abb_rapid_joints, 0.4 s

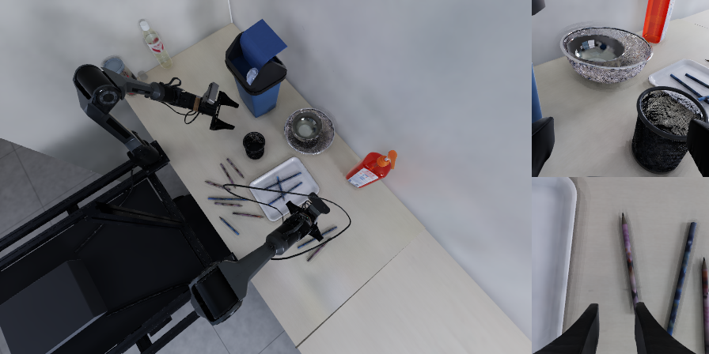R joints 8 90 -54 -3 38 -2, 344 -311 112, 33 -6 -94, 3 -100 7, 27. L joints 9 95 -35 69 -54 -36, 365 170 162, 64 -69 -35, -72 -70 6, 95. Camera 191 -265 911, 16 21 -97, 79 -61 0
T_ROB_R: MoveAbsJ [8.2,90.4,-54.1,-2.8,37.5,-1.6], vmax, fine, tool0;
T_ROB_R: g_MoveTo 26.9;
T_ROB_L: MoveAbsJ [8.7,94.9,-34.9,69.0,-54.4,-36.3], vmax, fine, tool0;
T_ROB_L: g_MoveTo 94.6;

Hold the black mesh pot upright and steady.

T_ROB_R: MoveAbsJ [5.9,108.8,-75.5,-0.1,52.6,-10.3], vmax, fine, tool0;
T_ROB_R: g_MoveTo 26.2;
T_ROB_L: MoveAbsJ [8.3,107.1,-42.1,81.5,-60.3,-31.7], vmax, fine, tool0;
T_ROB_L: g_MoveTo 100.0;
